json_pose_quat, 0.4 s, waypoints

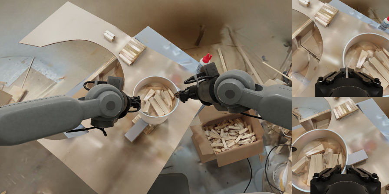R 480 -119 238, 40 33 -85, 41 -90 -15, 12. L 467 43 241, 47 -23 -85, -23 -96 14, 7. Camera 116 24 961, 45 -3 -89, -6 -100 0
{"right": {"position": [0.480, -0.119, 0.238], "rotation": [0.126, -0.945, -0.188, -0.238], "gripper": 0.012}, "left": {"position": [0.467, 0.043, 0.241], "rotation": [0.096, 0.958, -0.095, 0.255], "gripper": 0.007}}

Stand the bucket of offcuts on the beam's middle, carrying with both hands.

{"right": {"position": [0.484, -0.119, 0.237], "rotation": [0.123, -0.943, -0.190, -0.245], "gripper": 0.000}, "left": {"position": [0.467, 0.044, 0.237], "rotation": [0.096, 0.956, -0.094, 0.260], "gripper": 0.000}}
